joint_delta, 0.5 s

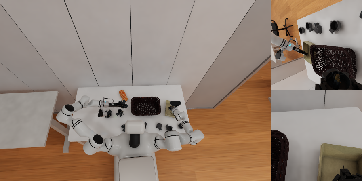R joints 6 84 -113 -81 33 35 28, 420 -403 59, 61 -5 -79, -8 -100 1, 1. L joints -68 -50 3 -83 160 46 49, 363 91 267, 14 -81 -57, 18 59 -79, 54. Camera -190 -2 1444, 51 -3 -86, -5 -100 0

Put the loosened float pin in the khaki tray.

R522527485567506459483499 L455487551560491571541459
